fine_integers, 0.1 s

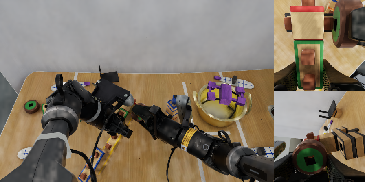R 249 35 156, 61 76 -22, -1 -27 -96, 51. L 236 96 118, 20 -41 -89, -61 -76 22, 31. Camera -51 43 661, 60 0 -80, 0 -100 0
24872,3525,15615,-17704,4683,-5904,5123,23602,9556,11798,26242,-8588,4590,3110

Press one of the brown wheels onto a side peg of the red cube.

25382,3770,15426,-17726,4750,-5948,3839,23607,9557,11803,26243,-8589,4592,1856
